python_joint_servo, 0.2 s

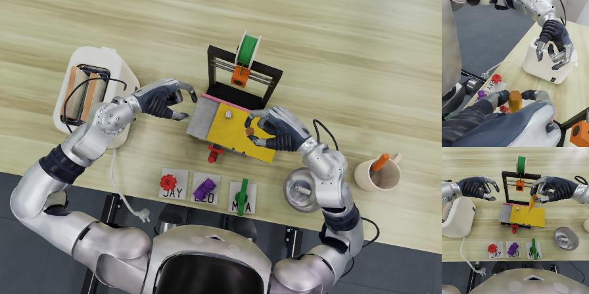R joints -34 -45 9 -31 16 31 37, 270 -26 269, -30 86 -41, 91 38 15, 15, tips -5 81 132, -3 110 131, -11 81 86, -26 81 86, -39 85 77. L joints -37 80 -28 -18 -42 18 -22, 301 102 248, -17 -83 -52, 98 -19 -3, 29, tips 2 76 134, 1 119 134, 12 82 88, 27 82 88, 40 86 80. Camera 132 14 819, 17 1 -98, 19 -98 2
right.servo_j([-0.586, -0.791, 0.158, -0.547, 0.286, 0.542, 0.644])
right.gripper.move(0.015)
right.move_thumb(-0.005, 0.081, 0.132)
right.move_index(-0.003, 0.110, 0.131)
right.move_middle(-0.011, 0.081, 0.086)
right.move_ring(-0.026, 0.081, 0.086)
right.move_little(-0.039, 0.085, 0.077)
left.servo_j([-0.650, 1.392, -0.483, -0.322, -0.740, 0.307, -0.389])
left.gripper.move(0.029)
left.move_thumb(0.002, 0.076, 0.134)
left.move_index(0.001, 0.119, 0.134)
left.move_middle(0.012, 0.082, 0.088)
left.move_ring(0.027, 0.082, 0.088)
left.move_little(0.040, 0.086, 0.080)

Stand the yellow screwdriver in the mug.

right.servo_j([-0.499, -0.859, 0.017, -0.608, 0.335, 0.587, 0.646])
right.gripper.move(0.000)
left.servo_j([-0.557, 1.434, -0.434, -0.178, -0.742, 0.144, -0.460])
left.gripper.move(0.033)
